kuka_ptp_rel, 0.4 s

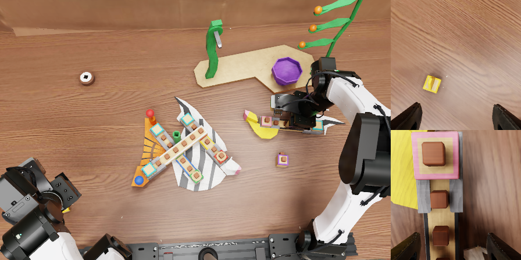R joints -7 117 79 -53 -16 -89, 375 -265 41, 6 24 -97, 99 -16 2, 55. L joints 42 46 45 -59 4 4, 164 378 185, 41 28 -87, 57 -82 0, 60. Camera 44 46 888, 34 -2 -94, -6 -100 0

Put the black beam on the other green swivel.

R: PTP_REL {A1 0.03, A2 1.07, A3 -0.80, A4 1.84, A5 0.02, A6 -0.11}
R: GRIP(55.8)
L: GRIP(59.6)
